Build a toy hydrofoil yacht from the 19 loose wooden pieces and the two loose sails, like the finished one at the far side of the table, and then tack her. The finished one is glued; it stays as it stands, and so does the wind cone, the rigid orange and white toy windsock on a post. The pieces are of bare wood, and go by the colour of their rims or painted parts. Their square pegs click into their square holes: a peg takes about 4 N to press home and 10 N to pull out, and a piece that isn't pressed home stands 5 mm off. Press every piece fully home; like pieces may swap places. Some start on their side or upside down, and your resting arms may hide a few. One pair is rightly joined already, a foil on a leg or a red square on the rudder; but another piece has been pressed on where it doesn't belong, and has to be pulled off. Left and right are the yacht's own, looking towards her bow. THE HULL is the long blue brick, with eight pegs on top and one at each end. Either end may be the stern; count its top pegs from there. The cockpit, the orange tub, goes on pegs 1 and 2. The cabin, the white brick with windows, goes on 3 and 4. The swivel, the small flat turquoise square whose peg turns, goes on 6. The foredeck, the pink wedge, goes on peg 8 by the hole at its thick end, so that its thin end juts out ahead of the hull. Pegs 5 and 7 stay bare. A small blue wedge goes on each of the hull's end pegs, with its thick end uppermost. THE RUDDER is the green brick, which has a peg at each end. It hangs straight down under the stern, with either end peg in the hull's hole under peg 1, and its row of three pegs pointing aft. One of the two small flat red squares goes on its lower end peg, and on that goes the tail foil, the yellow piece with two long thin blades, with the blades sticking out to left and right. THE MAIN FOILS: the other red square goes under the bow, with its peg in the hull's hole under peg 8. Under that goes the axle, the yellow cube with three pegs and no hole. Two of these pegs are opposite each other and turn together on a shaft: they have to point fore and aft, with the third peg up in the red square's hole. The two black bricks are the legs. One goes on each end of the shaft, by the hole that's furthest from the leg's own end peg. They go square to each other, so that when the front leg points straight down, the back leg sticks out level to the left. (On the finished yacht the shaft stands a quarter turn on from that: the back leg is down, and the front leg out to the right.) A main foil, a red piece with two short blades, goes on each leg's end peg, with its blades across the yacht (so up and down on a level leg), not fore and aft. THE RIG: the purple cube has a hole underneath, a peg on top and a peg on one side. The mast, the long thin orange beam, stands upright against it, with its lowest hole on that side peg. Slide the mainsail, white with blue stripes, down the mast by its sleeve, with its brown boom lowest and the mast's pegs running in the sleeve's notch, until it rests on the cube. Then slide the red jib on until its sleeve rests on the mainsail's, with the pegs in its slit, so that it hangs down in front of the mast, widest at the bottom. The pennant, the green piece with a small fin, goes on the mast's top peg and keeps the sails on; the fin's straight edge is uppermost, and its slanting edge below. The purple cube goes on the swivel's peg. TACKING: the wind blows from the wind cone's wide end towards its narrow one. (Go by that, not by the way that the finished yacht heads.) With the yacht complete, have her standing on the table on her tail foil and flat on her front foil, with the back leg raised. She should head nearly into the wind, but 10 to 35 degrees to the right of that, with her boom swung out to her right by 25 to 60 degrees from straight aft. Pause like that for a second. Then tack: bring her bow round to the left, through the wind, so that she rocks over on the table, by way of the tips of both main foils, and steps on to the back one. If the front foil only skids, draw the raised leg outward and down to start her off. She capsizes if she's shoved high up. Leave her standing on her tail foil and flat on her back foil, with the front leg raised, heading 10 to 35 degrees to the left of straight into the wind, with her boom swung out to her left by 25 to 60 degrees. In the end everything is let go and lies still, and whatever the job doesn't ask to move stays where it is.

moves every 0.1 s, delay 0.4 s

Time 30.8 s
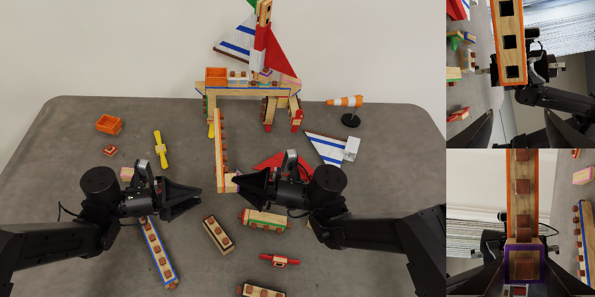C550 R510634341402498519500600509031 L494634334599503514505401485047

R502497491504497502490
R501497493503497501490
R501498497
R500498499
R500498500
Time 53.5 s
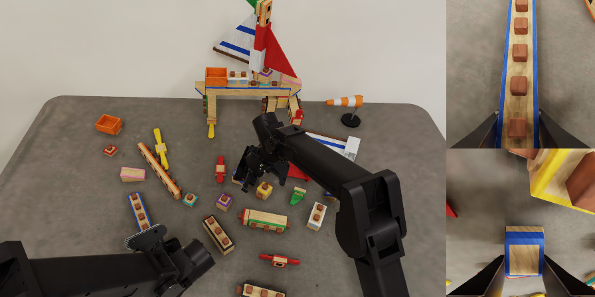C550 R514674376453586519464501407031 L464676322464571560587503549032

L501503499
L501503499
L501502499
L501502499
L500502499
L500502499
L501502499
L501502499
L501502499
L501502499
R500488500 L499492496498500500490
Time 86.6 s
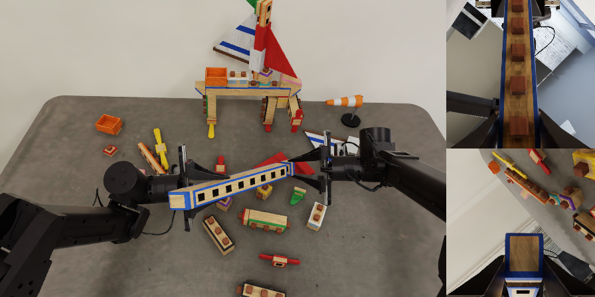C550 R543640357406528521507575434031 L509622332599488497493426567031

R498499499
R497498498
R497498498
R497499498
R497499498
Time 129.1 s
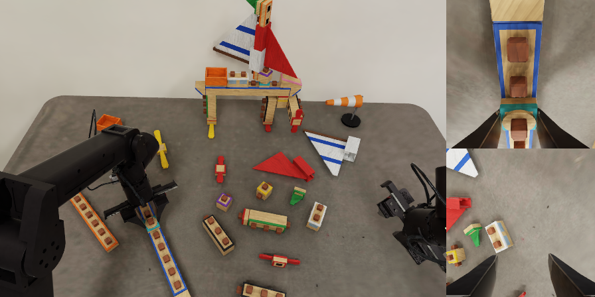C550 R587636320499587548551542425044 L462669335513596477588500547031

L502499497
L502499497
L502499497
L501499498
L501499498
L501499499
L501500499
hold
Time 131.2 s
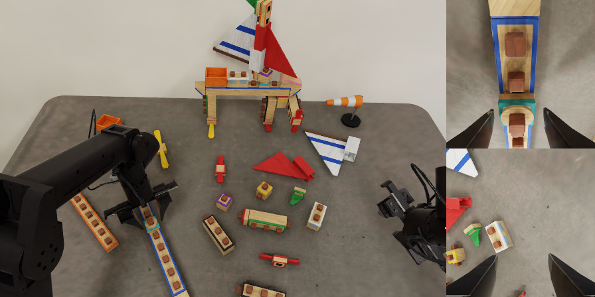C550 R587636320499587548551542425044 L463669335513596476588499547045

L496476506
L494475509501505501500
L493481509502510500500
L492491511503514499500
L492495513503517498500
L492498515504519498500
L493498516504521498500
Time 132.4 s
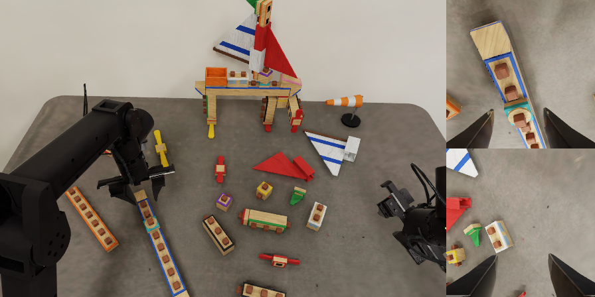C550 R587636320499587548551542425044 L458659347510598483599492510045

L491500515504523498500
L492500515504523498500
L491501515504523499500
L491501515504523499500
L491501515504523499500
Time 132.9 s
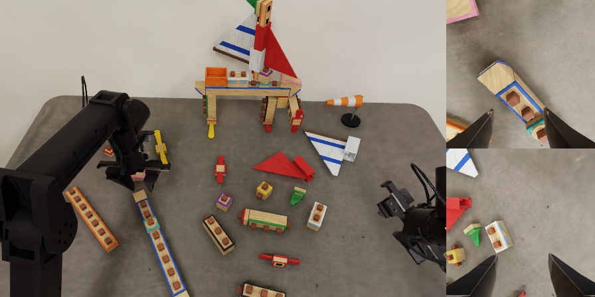C550 R587636320499587548551542425044 L455659354508599487597489479045

L491501514504523499500
L491502514503523499500
L491502514503523499500
L490502513503522499500
L490501512503523500500
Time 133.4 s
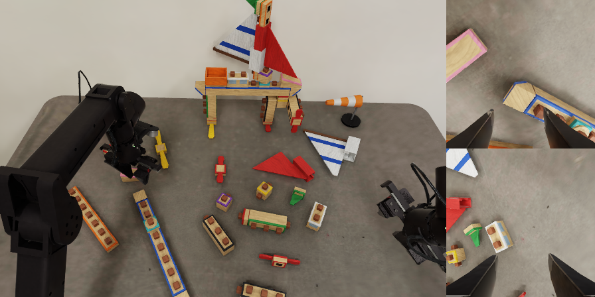C550 R587636320499587548551542425044 L450660362505600492582492443045

L490502513503523500500
L491503512502523500500
L490503511502523500500
L490503510502522500500
L490503510502522500500
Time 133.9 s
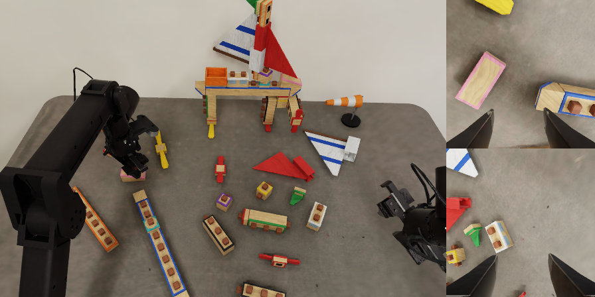C550 R587636320499587548551542425044 L446660369502600496560496420045

L495503506501514500500
L495502505500512500500
L496502506501512500500
L496503503500510500500
L496503503500510500500
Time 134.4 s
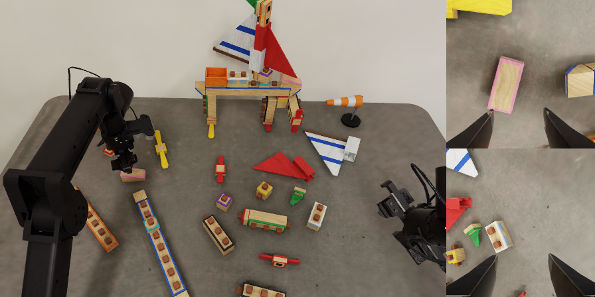C550 R587636320499587548551542425044 L441661374500600500532500405045

L496503505501511500500
L497503504500508499500
L497504504500507499500
L498507502500507499500
L499505501500505499500
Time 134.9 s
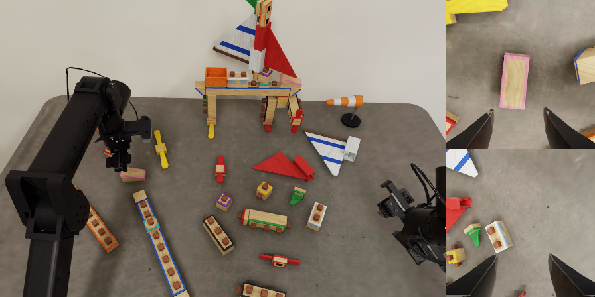C550 R587636320499587548551542425044 L439661376498600501516501401045

L500502502
L501499501
hold
hold
hold
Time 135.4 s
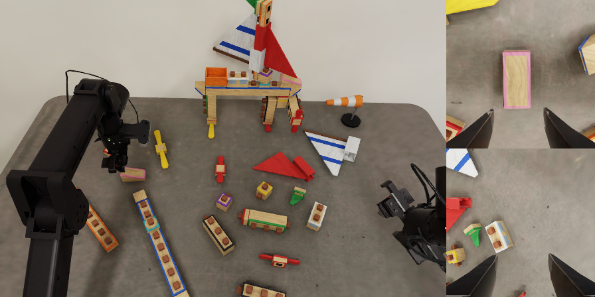C550 R587636320499587548551542425044 L438663377498600502507502400045

hold
L502499501
hold
hold
L501503498
L500502499
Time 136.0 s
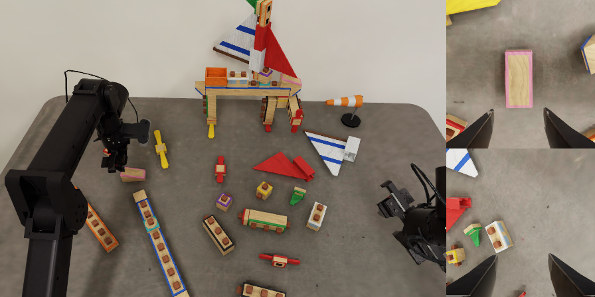C550 R587636320499587548551542425044 L438663377499600503507503400045

hold
hold
hold
hold
L500508500
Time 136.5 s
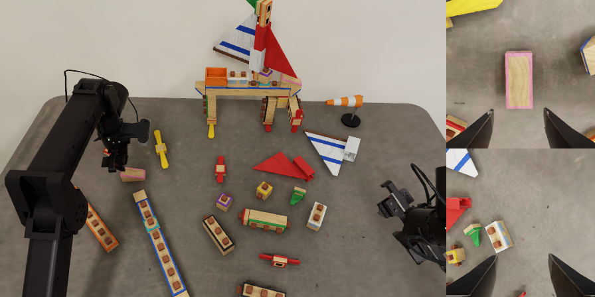C550 R587636320499587548551542425044 L438663377499600502507502400045

L500515500
L500519502
L500516504
L499512505
L499509504
L499508503
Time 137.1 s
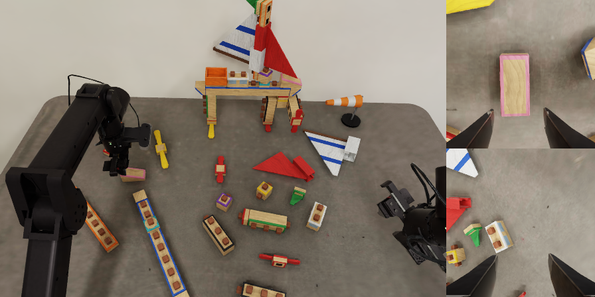C550 R587636320499587548551542425044 L438670376499600500507500400045

L500507503
L500505503
L500505502
L500506501
L500505502
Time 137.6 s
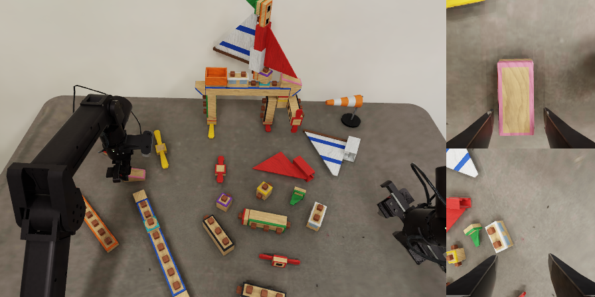C550 R587636320499587548551542425044 L438675377499600501508501400045

L500502503501500500460
L500499502501500500460
L500499501500500500469
L500500501500500500470
L500499501500500500470
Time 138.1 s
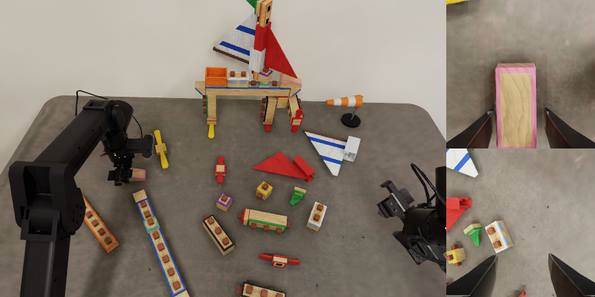C550 R587636320499587548551542425044 L438677377499600501508501400032

L500499500500500500470
hold
hold
hold
hold
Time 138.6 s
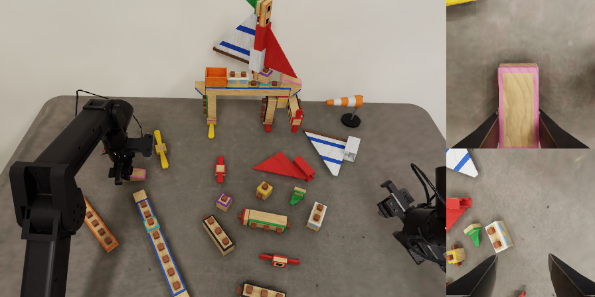C550 R587636320499587548551542425044 L438677377500600501508501400031

L500489500
L500479500
L502477497500494500490
L505482493499487500490
L507487492499481500490
L508487493501479500490
L509490493501478500490
L509491494501478500490
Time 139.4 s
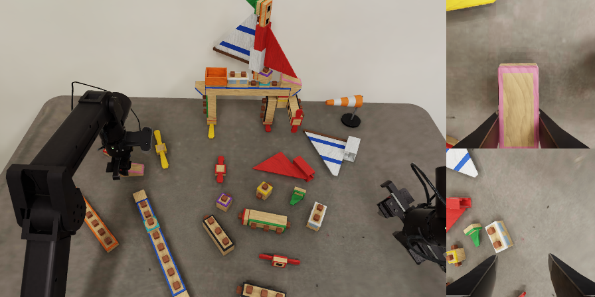C550 R587636320499587548551542425044 L438671376499600501514501401031

L508493494501478500490
L508493494501477500490
L507494494501477500490
L508494494501477500490
L508494493502478500490
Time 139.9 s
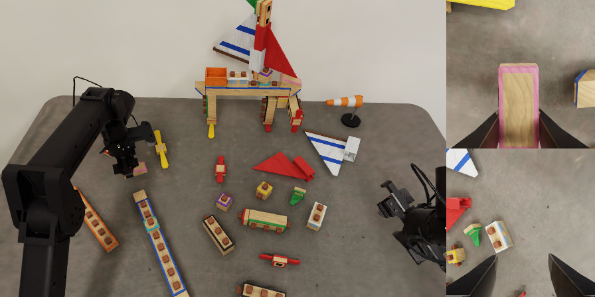C550 R587636320499587548551542425044 L442666372499600500544500410031

L508494494502478500490
L507494494502477500490
L507495494502477500490
L507495494502477500490
L508495494502478500490
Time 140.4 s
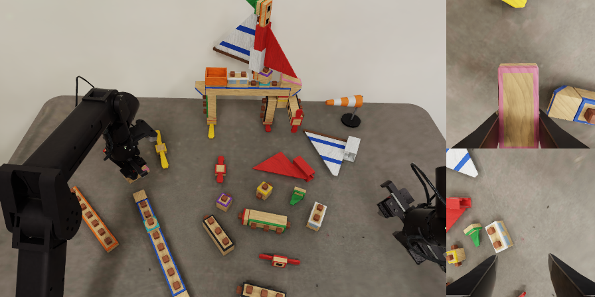C550 R587636320499587548551542425044 L445664368499600499572500430031

L507495493502478500490
L507495493502478500490
L506495494502477500490
L506496494502477500490
L506496493502478501490
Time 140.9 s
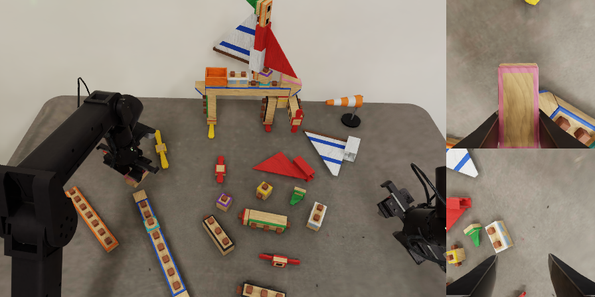C550 R587636320499587548551542425044 L448662362500600498592499461031

L505496493502478501490
L505496494502479501490
L504497494502479501490
L504497493502479501490
L504498493502479501490
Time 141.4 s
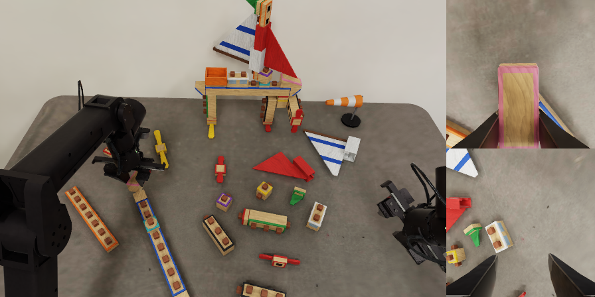C550 R587636320499587548551542425044 L451661357501600498600499494031

L504498494502480501490
L503498495502480501490
L502498495502482501490
L502499496502484502490
L502501497502487502490
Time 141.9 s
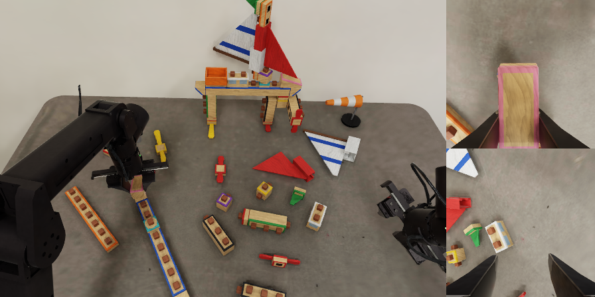C550 R587636320499587548551542425044 L453661353501600497598499522031

L501503498502489502490
L499504500502493502490
L498505503503496502490
L498506504503498502490
L498506504503499502490
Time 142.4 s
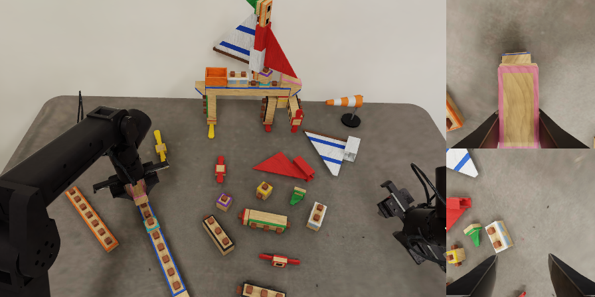C550 R587636320499587548551542425044 L455662349502600496590500543031

L498503504
L498500504
L497499503
L497499503
L498498503
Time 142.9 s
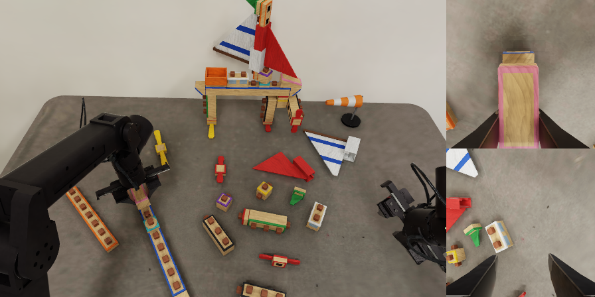C550 R587636320499587548551542425044 L455665349502600497589500546031

L498498503
L498499502
hold
hold
hold
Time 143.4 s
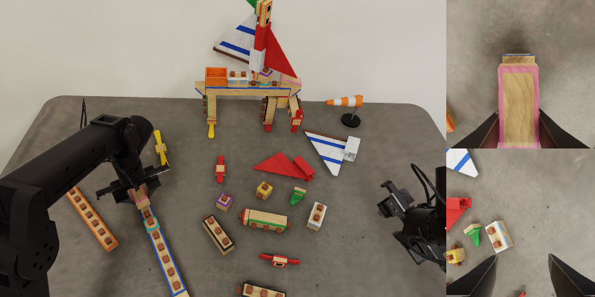C550 R587636320499587548551542425044 L455665349500600498588500547031

hold
L500502500499500499490
L500505500
L501506500
L501507500
L502507499
L501507499
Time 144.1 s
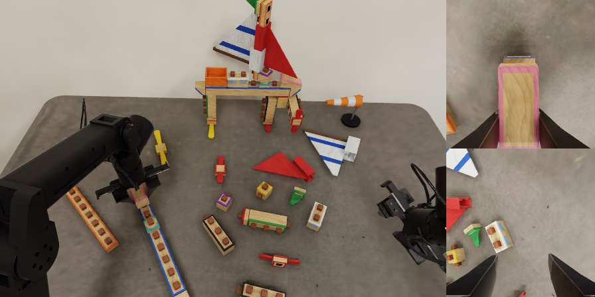C550 R587636320499587548551542425044 L454665350500600499588500547031

L501509498498500500490
L501511497497500500490
L500513496498502501490
L500514495500504502490
L500516496499503502490
